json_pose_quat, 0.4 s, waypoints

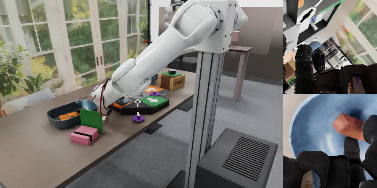R 569 -351 34, -21 14 -97, -83 50 25, 15, tips -2 -141 192, 6 -150 182, 0 -131 118, 8 -123 102, 20 -127 101. L 467 107 87, 25 -44 -86, 42 -75 50, 24, tips -28 144 189, -13 165 183, -19 132 96, -3 134 89, 8 132 78. Camera -325 938 550, 56 -73 -38, -79 -61 0
{"right": {"position": [0.569, -0.351, 0.034], "rotation": [0.059, 0.489, -0.863, -0.113], "gripper": 0.015, "thumb": [-0.002, -0.141, 0.192], "index": [0.006, -0.150, 0.182], "middle": [0.000, -0.131, 0.118], "ring": [0.008, -0.123, 0.102], "little": [0.020, -0.127, 0.101]}, "left": {"position": [0.467, 0.107, 0.087], "rotation": [0.252, 0.934, 0.243, 0.067], "gripper": 0.024, "thumb": [-0.028, 0.144, 0.189], "index": [-0.013, 0.165, 0.183], "middle": [-0.019, 0.132, 0.096], "ring": [-0.003, 0.134, 0.089], "little": [0.008, 0.132, 0.078]}}

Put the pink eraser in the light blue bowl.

{"right": {"position": [0.569, -0.352, 0.033], "rotation": [0.060, 0.490, -0.863, -0.113], "gripper": 0.024, "thumb": [-0.002, -0.141, 0.191]}, "left": {"position": [0.472, 0.099, 0.084], "rotation": [0.253, 0.935, 0.242, 0.066], "gripper": 0.026, "thumb": [-0.027, 0.145, 0.189], "index": [-0.013, 0.165, 0.182]}}
